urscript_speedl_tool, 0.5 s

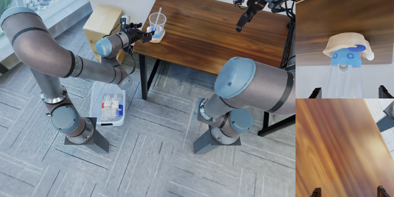R 460 643 692, 0 100 -1, -70 0 -72, 87. L -4 722 764, 68 26 69, -72 5 69, 88. Camera 834, -1 91 42, 100 1 0

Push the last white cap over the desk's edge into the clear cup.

speedl(in_tool([0.000, 0.000, 0.000, 0.00, 0.00, 0.00]), a=5) # right
rq_move(0) # right
speedl(in_tool([-0.052, -0.002, -0.099, 0.00, 0.00, 0.00]), a=5) # left
rq_move(1) # left
